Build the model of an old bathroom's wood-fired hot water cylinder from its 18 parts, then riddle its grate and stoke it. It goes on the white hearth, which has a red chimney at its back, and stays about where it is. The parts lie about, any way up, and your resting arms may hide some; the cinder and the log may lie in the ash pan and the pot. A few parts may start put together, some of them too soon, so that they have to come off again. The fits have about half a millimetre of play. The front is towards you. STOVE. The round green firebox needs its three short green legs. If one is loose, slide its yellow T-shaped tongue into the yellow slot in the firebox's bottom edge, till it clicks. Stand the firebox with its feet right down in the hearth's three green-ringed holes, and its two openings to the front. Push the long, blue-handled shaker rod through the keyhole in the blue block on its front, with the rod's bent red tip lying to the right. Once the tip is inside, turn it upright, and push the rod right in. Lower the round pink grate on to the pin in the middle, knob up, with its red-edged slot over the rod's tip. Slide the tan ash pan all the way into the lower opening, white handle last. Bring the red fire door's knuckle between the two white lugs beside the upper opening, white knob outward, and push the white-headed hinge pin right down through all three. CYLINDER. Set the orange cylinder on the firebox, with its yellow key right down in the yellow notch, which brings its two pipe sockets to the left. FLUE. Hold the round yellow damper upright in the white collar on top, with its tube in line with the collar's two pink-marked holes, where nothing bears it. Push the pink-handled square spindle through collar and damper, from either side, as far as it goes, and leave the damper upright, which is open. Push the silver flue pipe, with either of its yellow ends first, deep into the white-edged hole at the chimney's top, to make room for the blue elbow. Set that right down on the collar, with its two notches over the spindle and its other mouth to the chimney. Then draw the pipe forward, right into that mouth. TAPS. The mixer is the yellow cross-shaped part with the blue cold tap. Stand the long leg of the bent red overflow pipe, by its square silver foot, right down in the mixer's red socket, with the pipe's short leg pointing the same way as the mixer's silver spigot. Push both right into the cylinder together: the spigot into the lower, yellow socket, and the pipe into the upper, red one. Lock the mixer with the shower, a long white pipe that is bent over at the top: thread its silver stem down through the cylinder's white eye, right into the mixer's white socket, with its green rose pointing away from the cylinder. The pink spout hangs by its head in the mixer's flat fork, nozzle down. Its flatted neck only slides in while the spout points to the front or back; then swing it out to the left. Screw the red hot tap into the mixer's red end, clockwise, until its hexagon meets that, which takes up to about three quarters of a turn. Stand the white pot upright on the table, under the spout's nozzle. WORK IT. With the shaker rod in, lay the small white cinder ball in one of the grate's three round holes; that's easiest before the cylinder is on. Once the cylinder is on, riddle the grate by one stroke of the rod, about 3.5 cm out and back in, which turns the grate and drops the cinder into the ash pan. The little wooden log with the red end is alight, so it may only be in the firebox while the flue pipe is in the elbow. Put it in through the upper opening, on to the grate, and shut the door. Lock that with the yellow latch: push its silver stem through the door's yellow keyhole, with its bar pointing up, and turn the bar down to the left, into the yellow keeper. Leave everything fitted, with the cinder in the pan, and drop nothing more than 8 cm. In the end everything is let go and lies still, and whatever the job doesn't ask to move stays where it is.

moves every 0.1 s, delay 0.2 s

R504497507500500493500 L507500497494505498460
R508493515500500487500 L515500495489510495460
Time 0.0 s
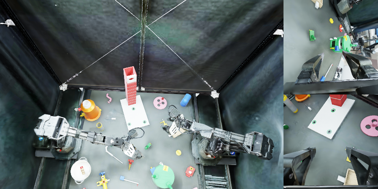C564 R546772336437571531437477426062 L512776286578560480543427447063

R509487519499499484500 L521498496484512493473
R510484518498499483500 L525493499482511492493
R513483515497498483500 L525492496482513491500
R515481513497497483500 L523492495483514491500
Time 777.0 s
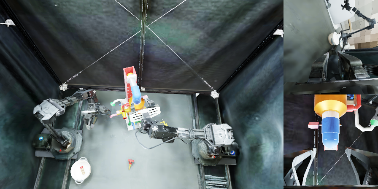C564 R503707347473546584595500530061 L431772321498546411465417457030

L502518471514516497500
L504518471514516497500
L508518472514516497500
L509519473514516497500
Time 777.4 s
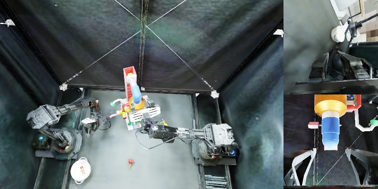C564 R503707347473546584595500530061 L431777312486562423450429451030

L514518475515517496500
L518517476515516496500
L520518477515516497500
L523519478515516496500
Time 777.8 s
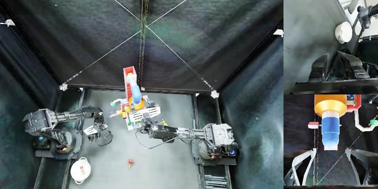C564 R503707347473546584595500530061 L436783303478577440435442451030

L525518478516516496500
L526518478516516496500
L528518479516517496500
L530517480516517496500
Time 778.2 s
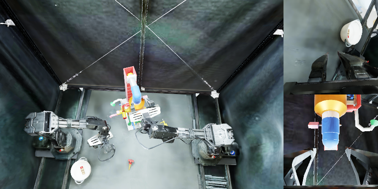C564 R503707347473546584595500530061 L443787295474588460422457455030

L531517480516516496500
L532516480516516495500
L533515480516517495500
L534514481517517495500
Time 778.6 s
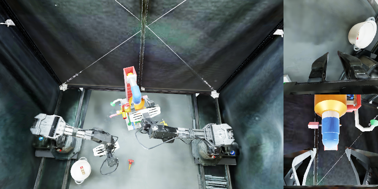C564 R503707347473546584595500530061 L453791288475595482411470465030

L535513482517516495500
L535512482517516495500
L535511483516516494500
L536509482516516494500
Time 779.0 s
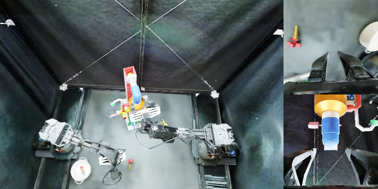C564 R503707347473546584595500530061 L464795281481598505404482479030

L536507482517516494500
L535506483517516494500
L523505488511511496500
L521504489510510496500
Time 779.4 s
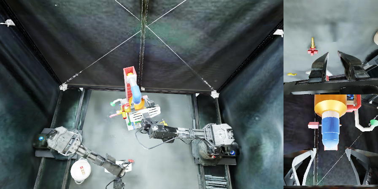C564 R503707347473546584595500530061 L476796276491596526400492496030

L523503490511510495500
L522502488511511495500
L514503490507508497500
L512503492506506497500
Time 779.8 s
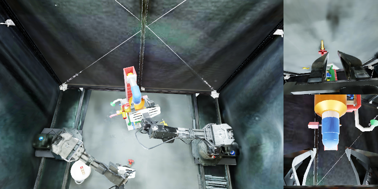C564 R503707347473546584595500530061 L484796273500593538400497508030

L512502494506506498500
L512502492506506497500
L511502491505506498500
L510502491505506498500
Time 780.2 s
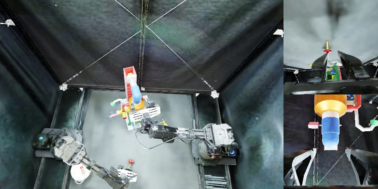C564 R503707347473546584595500530061 L488796271505590544401499514030

L510502492505505498500
L509502492505505497500
L506502495503503498500
L503502496
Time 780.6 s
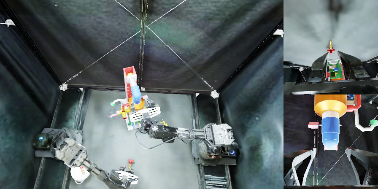C564 R503707347473546584595500530061 L491795270509587548402500520030

L502503496
L502502496
L502503496
L502502496
L502503496
L501502496
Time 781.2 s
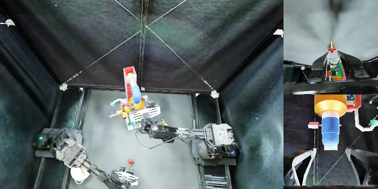C564 R503707347473546584595500530061 L491795269510587549402500521030

L500502497
L501501498
hold
hold
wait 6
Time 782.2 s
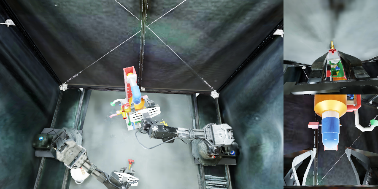C564 R503707347473546584595500530061 L491796269511586549402500522030

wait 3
L500510506500498500500
L501518510500497500500
L500519513500496500500
L499518515501497501500
L499516516
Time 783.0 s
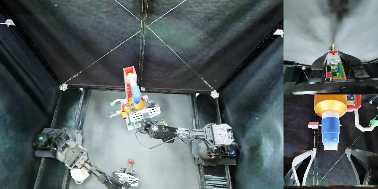C564 R503707347473546584595500530061 L492798268512587549402502521030

L499515515
L498510513
L498509512
L498509512
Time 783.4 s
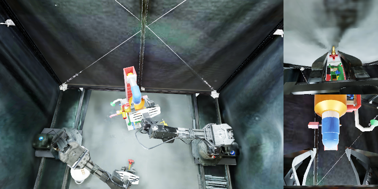C564 R503707347473546584595500530061 L493803271512586549402502520030

L498510512
L498508511
L498504509500498501500
L499499505
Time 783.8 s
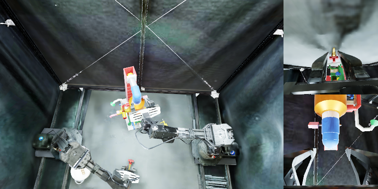C564 R503707347473546584595500530061 L493805272512586549402502520030

L498500505
L499499505
L499499505
L499500505
L500500506
L500500506
L500499505
L500499505
L500500505
L500499505
L500500506
L500499505
L500500505
L500499506
L499498506
L499498509
L499498511499499501500
L499499510499499501471
L499499508500499501471
L499498506500499500485
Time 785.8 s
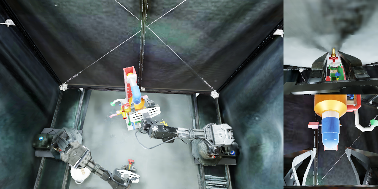C564 R503707347473546584595500530061 L493806273511587549402502519023

L499498505500499500490
L499498506500499501490
L498498506500499501490
L499498505
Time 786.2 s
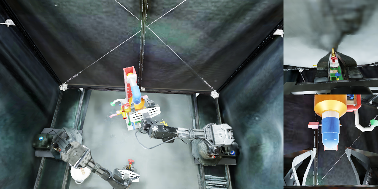C564 R503707347473546584595500530061 L493806273511587549402501519012

L499499506
L499498505
L499499506
L500498505
L499498505
L500498505
L500498505
L500498505
L499498506
L499498505
L500499505
R504501485500495496495 L500486503499500500490
R508501471500490492495 L501473500
R509500466500489491495 L503467499
R510500463500488491495 L503469505503503498490
R512503462500488489495 L502473511506506498490
R511501468500490491500 L501478512507506499490
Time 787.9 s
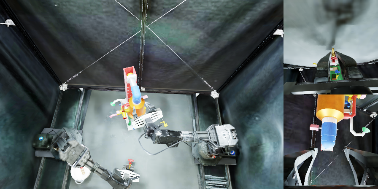C564 R505707338469549581592493540055 L493800273510586550402500519012

R510502465500490490500 L500482515510508500490
R511502464501489489500 L501483519513510500490
R510503467501490490500 L501484517511509499490
R511503465500489490500 L503483517512510499490
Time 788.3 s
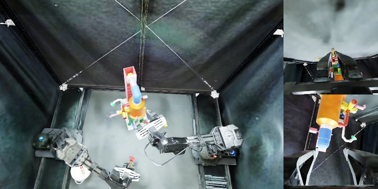C564 R508708326464553577584482551052 L494794277515581557404500527012

R512505464500488489500 L505481518513511499490
R510504468500490490500 L504483516512509500490
R510506467501489490500 L505482515512509500490
R511507464501489489500 L506481516514510500490
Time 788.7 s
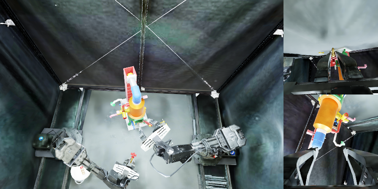C564 R511709313461558572574473562052 L496790283524571566407496537012

R510508467500490490500 L506481514512509499490
R509511467500490490500 L505481512512509499490
R509514466501489489500 L506479512513510499490
R509516466501489489500 L507479511513509499490
